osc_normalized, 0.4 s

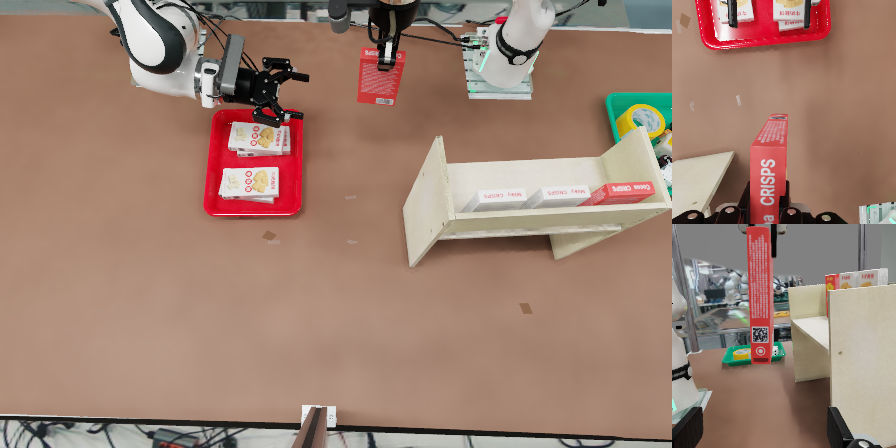R 333 -47 313, 9 99 -13, 99 -10 -9, 89. L 347 104 447, -8 2 -100, -99 9 8, 22. Camera 866 21 1045, -32 0 -95, -2 100 1

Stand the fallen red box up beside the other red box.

[0.049, -0.096, -0.078, -0.185, 0.004, 0.018, -1.00, 0.031, 0.288, -0.010, -0.003, -0.025, 0.038, 0.51]
